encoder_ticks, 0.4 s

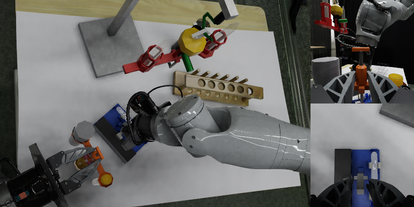R joints -46 -44 -1 -110 91 42 -42, 302 -87 68, 20 17 -96, 62 -78 -1, 25. L joints 106 -43 -46 -91 -27 -49 -26, 224 34 177, 41 -91 10, -91 -41 -2, 16. Camera 149 203 924, 22 -38 -90, -10 -93 37
1529,1550,2042,797,3088,2527,1565,25,3256,1564,1521,1014,1745,1492,1750,16

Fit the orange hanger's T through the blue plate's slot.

1555,1546,2006,804,3099,2507,1569,26,3256,1564,1521,1014,1745,1492,1750,0
